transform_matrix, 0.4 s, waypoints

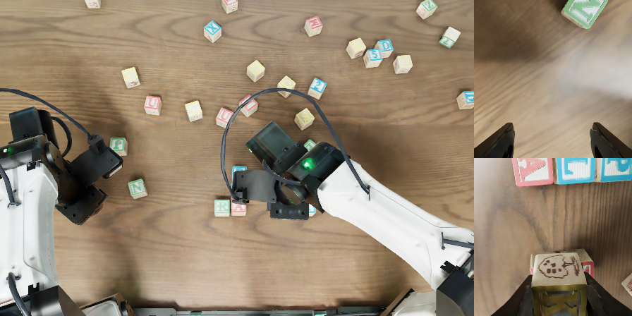R 235 -42 86, 11 8 -99, 99 -5 11, 30. L 225 314 104, 5 -6 -100, -65 -76 1, 51. Camera 35 63 900, 32 -3 -95, -1 -100 3
right matrix: 0.041 0.993 0.109 0.235 0.996 -0.050 0.076 -0.042 0.081 0.105 -0.991 0.086; gripper: 0.030
left matrix: 0.762 -0.646 0.047 0.225 -0.644 -0.763 -0.057 0.314 0.072 0.013 -0.997 0.104; gripper: 0.051

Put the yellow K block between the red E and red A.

right matrix: -0.004 0.997 0.082 0.229 0.997 -0.002 0.076 -0.039 0.076 0.082 -0.994 0.073; gripper: 0.014
left matrix: 0.762 -0.646 0.047 0.225 -0.644 -0.763 -0.057 0.314 0.073 0.014 -0.997 0.104
